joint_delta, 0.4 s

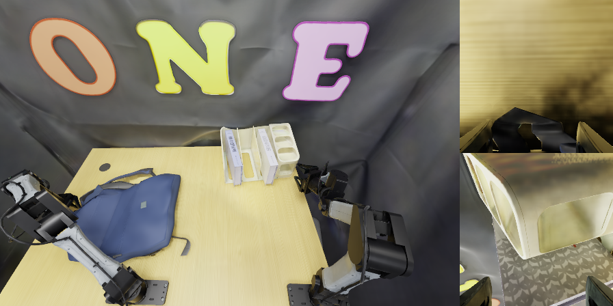R joints -13 94 39 35 -38 85, 435 -305 139, 86 43 -27, -30 0 -95, 66. L joints 56 143 129 -85 5 -34, 259 671 35, -1 -18 -98, 100 1 -1, 60. Camera -79 -8 816, 67 1 -74, 2 -100 0

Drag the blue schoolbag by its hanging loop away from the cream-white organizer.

L502515498505507506460
